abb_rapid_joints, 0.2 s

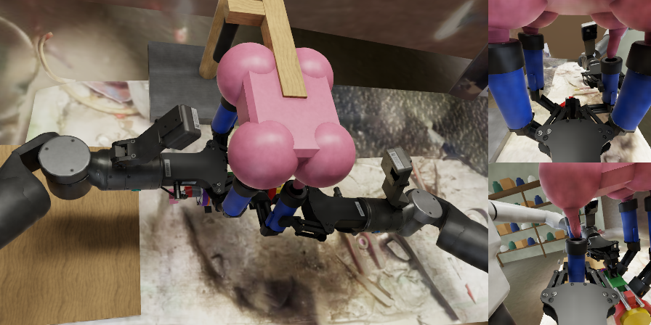R joints 60 61 -96 -99 84 -23 53, 331 -38 200, 0 99 13, 98 2 -22, 30. L joints -66 51 94 -91 -72 -20 -45, 405 0 181, 4 -100 -5, -100 -4 0, 8. Camera 154 193 707, 43 -30 -85, -11 -95 28
T_ROB_R: MoveAbsJ [60.3,61.3,-95.9,-99.1,83.8,-23.5,52.8], vmax, fine, tool0;
T_ROB_R: g_MoveTo 29.8;
T_ROB_L: MoveAbsJ [-65.8,50.9,93.6,-90.5,-71.9,-19.9,-44.8], vmax, fine, tool0;
T_ROB_L: g_MoveTo 7.9;

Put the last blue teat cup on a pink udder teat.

T_ROB_R: MoveAbsJ [61.8,61.8,-94.7,-100.4,82.3,-24.6,52.0], vmax, fine, tool0;
T_ROB_R: g_MoveTo 0.0;
T_ROB_L: MoveAbsJ [-65.6,50.9,93.5,-90.4,-71.9,-20.3,-44.9], vmax, fine, tool0;
T_ROB_L: g_MoveTo 0.0;
